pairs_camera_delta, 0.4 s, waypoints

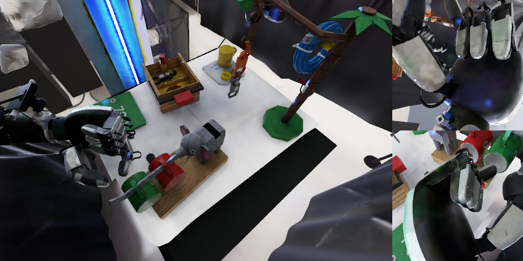R -149 82 322, 51 83 -23, -81 38 -44, 17, tips 15 92 76, 16 49 80, 15 73 13, 34 72 4, 50 73 -9. L 182 -249 374, -10 95 28, -22 25 -94, 31, tips 35 -104 67, 35 -45 70, 19 -73 9, 32 -72 -5, 47 -70 -19. Camera 402, 2 -52 -85

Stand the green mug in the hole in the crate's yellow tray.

R: position x=+21 y=+24 z=-8 rotation rx=-1.1 ry=-0.9 rz=-1.0 grip=-2 thumb thumb_x=+0 thumb_y=+0 thumb_z=+0 index index_x=+0 index_y=+0 index_z=+0 | L: position x=+0 y=+0 z=+0 grip=+5 thumb thumb_x=+0 thumb_y=+0 thumb_z=+0 index index_x=+0 index_y=+0 index_z=+0
